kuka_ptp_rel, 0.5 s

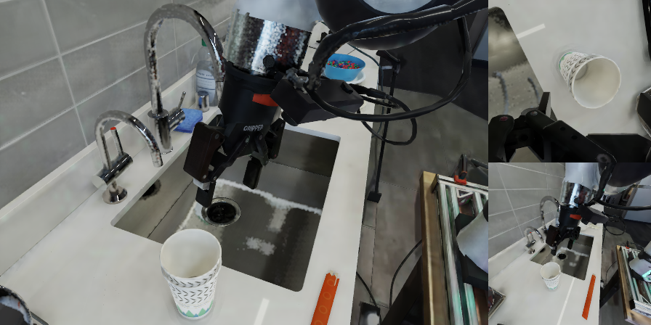R joints -20 -9 48 -139 29 142 26, 449 271 229, 9 27 -96, 33 90 28, 87. Camera 321 558 526, 28 -74 -61, -92 -39 5

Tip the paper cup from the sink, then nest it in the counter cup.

PTP_REL {A1 -0.59, A2 -0.21, A3 0.56, A4 -0.04, A5 0.23, A6 -0.07, A7 -0.27}
